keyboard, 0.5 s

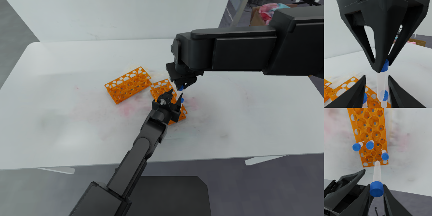R 71 405 316, 0 100 0, 97 0 26, 20. L 57 437 307, 47 0 88, 88 2 -47, 36. Base. Camera 623, 1 87 49, 100 -1 0

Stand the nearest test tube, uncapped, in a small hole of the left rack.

R> x20 L> d12 r3 w8 l1 x36
